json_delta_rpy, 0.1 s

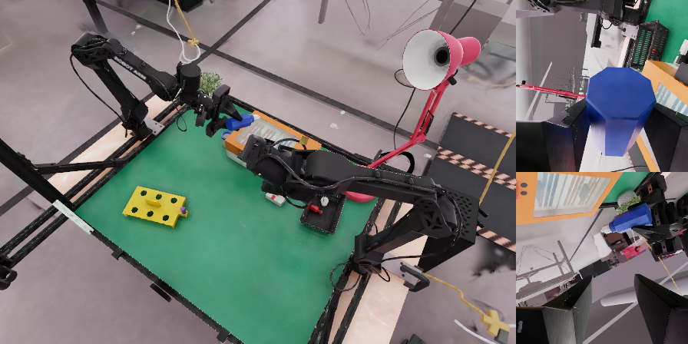R 21 -121 336, 63 65 -44, -47 76 44, 34. L 100 55 241, 8 -97 -21, -19 20 -96, 38. Camera -389 -344 914, 46 31 -83, 55 -83 0

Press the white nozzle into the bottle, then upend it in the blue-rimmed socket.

{"left": {"position": {"x": 3.4, "y": 6.3, "z": -1.4}, "rotation": {"roll": 1.0, "pitch": 4.3, "yaw": 0.8}, "grip": 0.00}}
